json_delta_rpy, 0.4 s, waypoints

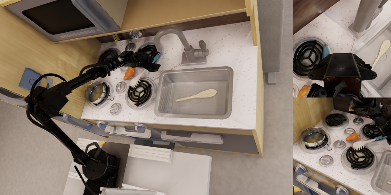R 378 -125 129, 40 -33 -85, -67 -74 -2, 40. Camera -8 -500 767, 32 48 -81, 17 -87 -46

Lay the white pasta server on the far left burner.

{"arm": {"position": {"x": 29.7, "y": 34.2, "z": 1.5}, "rotation": {"roll": -4.4, "pitch": -2.4, "yaw": 5.9}, "grip": 0.69}}
